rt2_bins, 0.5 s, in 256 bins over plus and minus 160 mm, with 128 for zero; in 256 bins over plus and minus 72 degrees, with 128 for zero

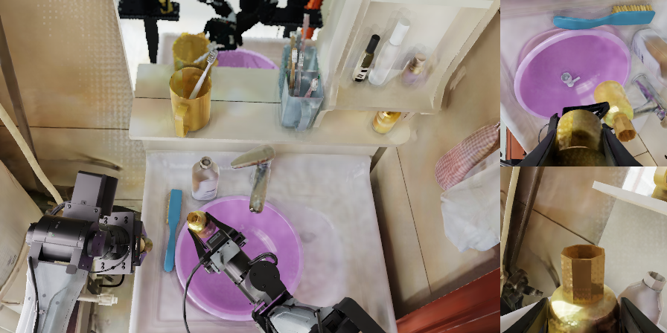R 350 45 193, 74 67 9, 61 -72 33, 47. L 280 157 265, 28 -33 -90, 96 0 30, 29. Camera -8 28 1058, 50 -9 -86, -3 -100 9

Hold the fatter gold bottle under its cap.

0 120 142 115 125 126 132 161 138 98 123 129 128 128 210
